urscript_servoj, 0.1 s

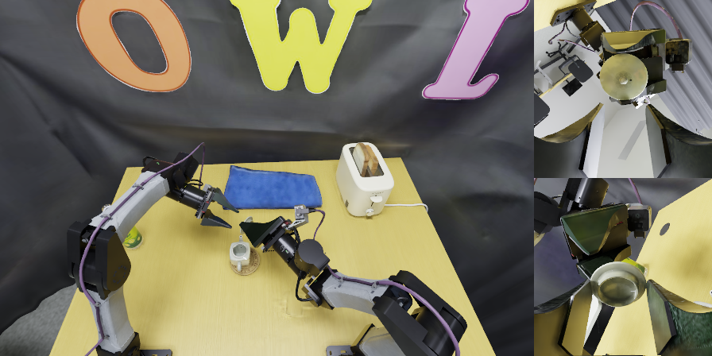R joints 43 81 26 64 3 59, 287 -12 229, 76 64 15, 42 -31 -85, 54. L joints -18 114 103 -72 64 -54, 303 39 247, -23 -87 -43, 63 -47 61, 42. Camera -105 -69 885, 65 1 -76, -1 -100 -2
servoj([0.7496, 1.4202, 0.4485, 1.1213, 0.0524, 1.0290]) # right
rq_move(95) # right
servoj([-0.3085, 1.9849, 1.7895, -1.2642, 1.1181, -0.9459]) # left
rq_move(132) # left

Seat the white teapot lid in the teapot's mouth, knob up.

servoj([0.7642, 1.3751, 0.4129, 1.1532, 0.0444, 1.0508]) # right
rq_move(214) # right
servoj([-0.3036, 1.9975, 1.7889, -1.3307, 1.1521, -0.9396]) # left
rq_move(133) # left
